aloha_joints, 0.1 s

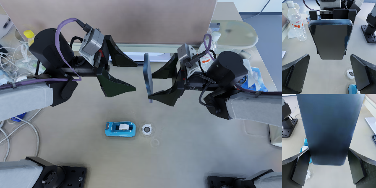R joints 24 98 40 61 -65 6, 284 -10 180, 1 100 2, 100 -1 -6, 77. L joints -17 87 43 44 71 -3, 290 53 227, 3 -100 1, -100 -3 4, 87. Camera 56 6 545, 47 5 -88, 6 -100 -2
[-0.299, 1.515, 0.758, 0.774, 1.243, -0.055, 1.00, 0.420, 1.712, 0.701, 1.067, -1.137, 0.106, 0.89]

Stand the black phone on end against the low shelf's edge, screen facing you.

[-0.303, 1.520, 0.758, 0.836, 1.266, -0.084, 1.00, 0.422, 1.719, 0.703, 1.195, -1.134, 0.154, 0.60]
